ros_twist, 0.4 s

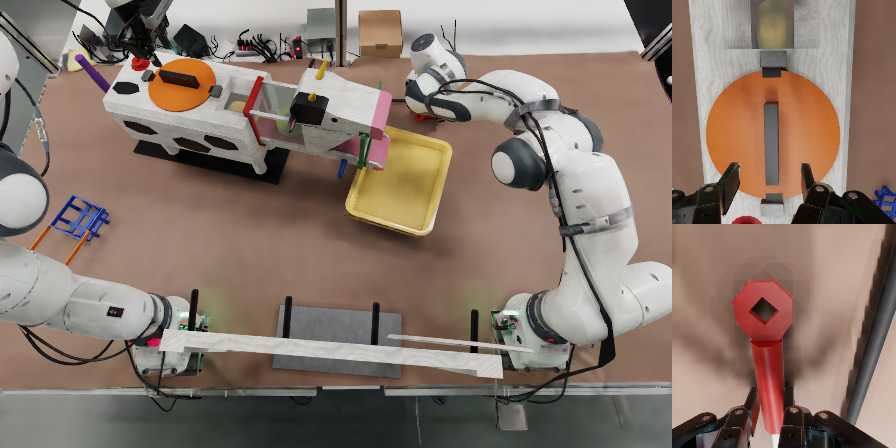R 720 -363 15, 0 -41 -91, 100 0 0, 21. L 583 441 434, 0 0 -100, -97 25 0, 51. Camera -85 10 1040, 35 2 -94, 0 -100 -2

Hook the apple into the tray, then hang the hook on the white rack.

right_twist: {linear: {x: 0.002, y: 0.000, z: 0.172}, angular: {x: 0.00, y: 0.00, z: 0.00}}
right_gripper: {position: 0.000}
left_twist: {linear: {x: 0.000, y: 0.000, z: 0.000}, angular: {x: 0.00, y: 0.00, z: 0.00}}
left_gripper: {position: 0.051}
